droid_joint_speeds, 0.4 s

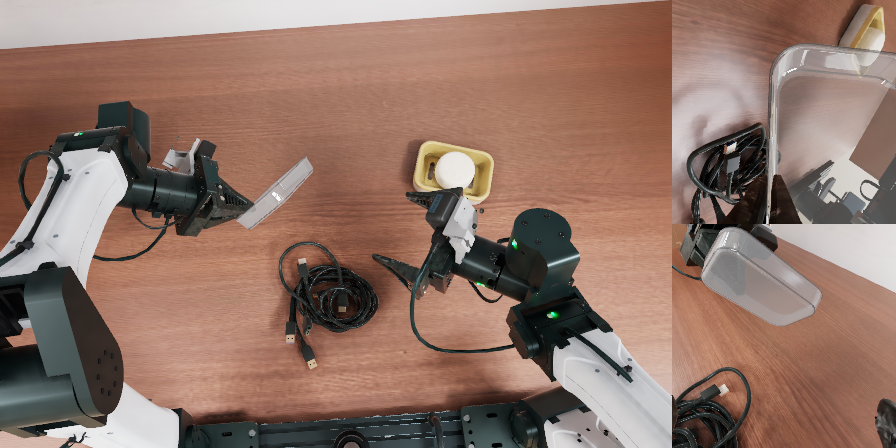R joints 13 61 19 22 -42 -14, 270 -67 176, 52 81 -26, 84 -54 0, 95. L joints 4 105 75 -62 50 -14, 334 147 129, 3 -77 -64, 32 -60 73, 2. Camera 72 30 786, 32 -2 -95, -7 -100 0

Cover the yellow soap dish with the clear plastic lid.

[0.09, 0.09, 0.02, 0.09, 0.09, 0.04, 0.00, -0.36, 0.01, 0.05, -0.28, 0.12, -1.12, 1.00]
